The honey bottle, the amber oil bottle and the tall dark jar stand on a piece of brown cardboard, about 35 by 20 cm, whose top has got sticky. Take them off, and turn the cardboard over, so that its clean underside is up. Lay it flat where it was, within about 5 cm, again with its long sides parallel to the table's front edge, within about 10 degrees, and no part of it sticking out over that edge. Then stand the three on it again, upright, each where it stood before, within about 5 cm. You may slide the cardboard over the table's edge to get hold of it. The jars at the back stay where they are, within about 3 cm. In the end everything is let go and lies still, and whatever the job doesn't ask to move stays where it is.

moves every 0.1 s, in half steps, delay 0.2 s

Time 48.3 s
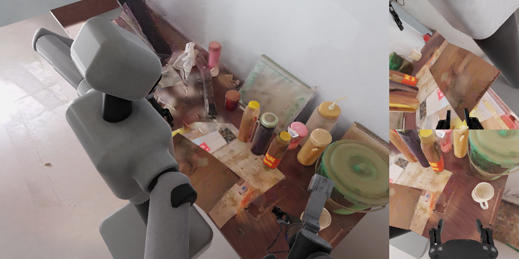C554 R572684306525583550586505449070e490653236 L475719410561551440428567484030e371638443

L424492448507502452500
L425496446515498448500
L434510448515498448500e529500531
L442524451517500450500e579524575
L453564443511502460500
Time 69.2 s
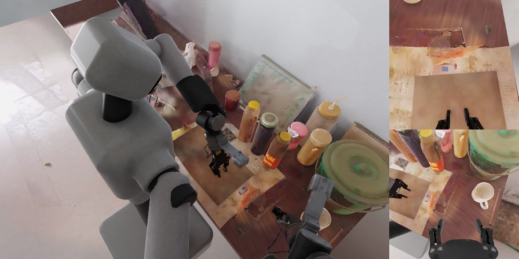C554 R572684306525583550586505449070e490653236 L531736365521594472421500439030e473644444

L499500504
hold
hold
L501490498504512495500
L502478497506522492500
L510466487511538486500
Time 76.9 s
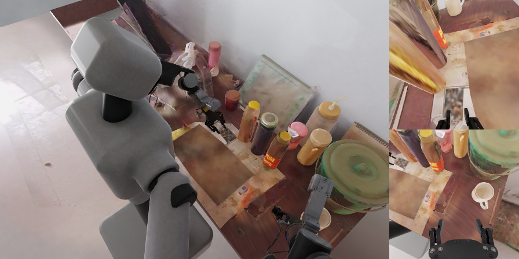C554 R572684306525583550586505449070e490653236 L534732416556573461424527440030e418668457

L500506500
hold
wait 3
L489500489
L479496475
L465496467
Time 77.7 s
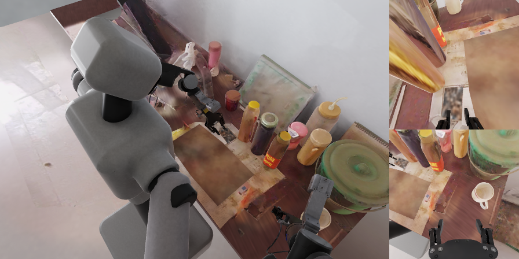C554 R572684306525583550586505449070e490653236 L533734416556573461424526440030e417669457

L454500464
L450502460
L450502460
L451502462
L450502463
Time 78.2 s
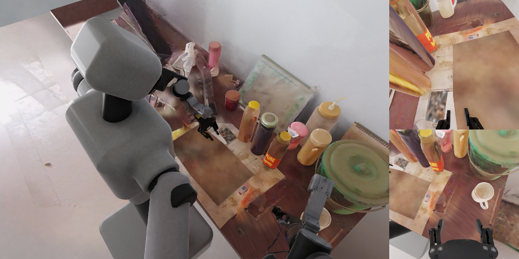C554 R572684306525583550586505449070e490653236 L525733407557573461424527440030e411668456

L455502467
L461502472
L478502485
L491502495
hold
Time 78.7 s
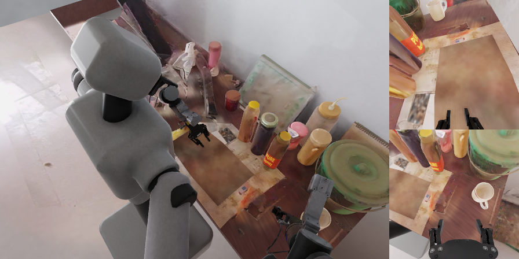C554 R572684306525583550586505449070e490653236 L515733399556573461424526440030e405666456

hold
L506482492
L514462483503500502500
L543460442506500502500
L566472410506500502500
L574480383503502502500
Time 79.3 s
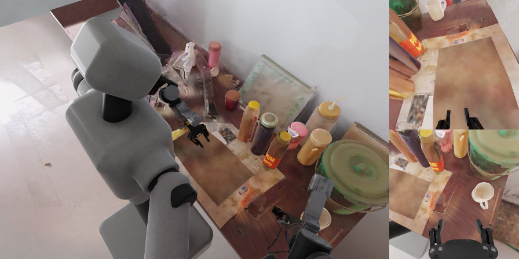C554 R572684306525583550586505449070e490653236 L516730396555575463424525440030e409668455

L576490387505500504500
L576492384505500504500
L576492384506500505500
L576492384506500505500
L576492384506500502500
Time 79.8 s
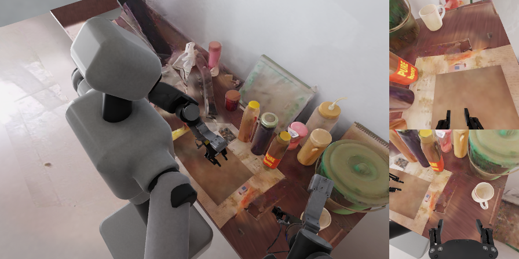C554 R572684306525583550586505449070e490653236 L534728371551580469424525440030e439682444

L565498401506500502500
L556500422508500503500
L536510457506500502500
L522520479
L508530493
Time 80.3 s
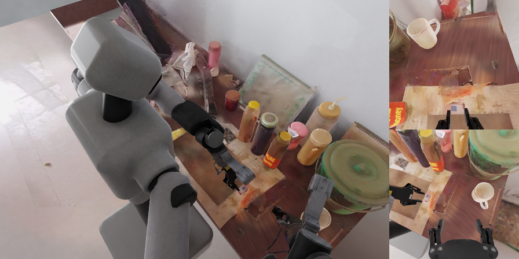C554 R572684306525583550586505449070e490653236 L549728347548583473424525440030e467682427

L501528496e509488505
L500522497e511482509
L503514505
L503510505
L502510501
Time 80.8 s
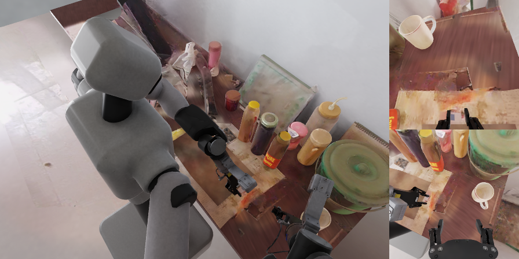C554 R572684306525583550586505449070e490653236 L551734344548584474424525440030e470679426

L502508504
L499508504e506488505
L499508504e506488505
L499508504
L498508506
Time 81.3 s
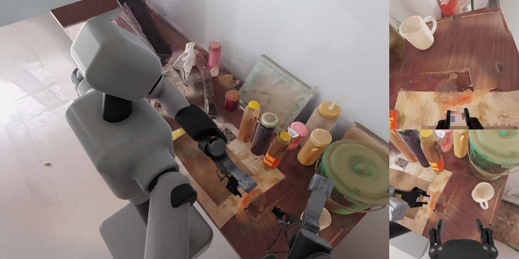C554 R572684306525583550586505449070e490653236 L551735344549583473424526440030e471678426

L498508506
L498508506
L498508506
L499508504
L499508504
L498508506
L498508506
L498508506
L492508514
L485508522
L481508528
L479508530e492482529
L479508530e495476532
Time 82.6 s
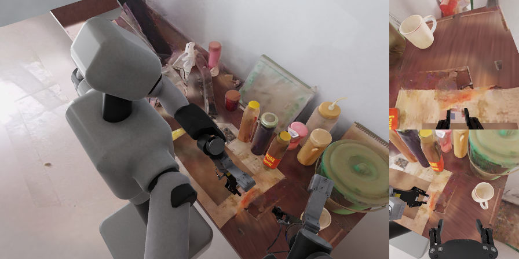C554 R572684306525583550586505449070e490653236 L550735346549583473424526441030e470678428

L482508532
L481508531
L479508530
L479508530e492478527
L479508530e495472529
